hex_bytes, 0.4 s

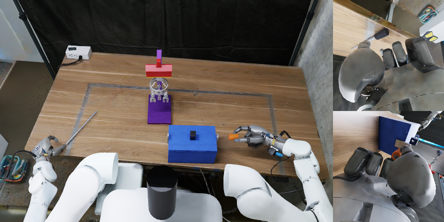R 325 1154 695, -99 15 -6, -2 -50 -87, 25, tips 11 -142 238, 15 -180 241, 17 -136 140, 37 -141 133, 51 -143 120. L -500 1246 712, 31 80 51, -85 0 52, 38, tips -39 140 238, -38 188 240, -8 145 143, 13 145 141, 30 153 122. Camera 1292, 1 81 59, 100 -1 0

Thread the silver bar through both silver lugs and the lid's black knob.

800800800800800800FFF80080080080080080080080080080080080080080080084B7FC85D8008008009C8800800800800800800800800800800800800800800800
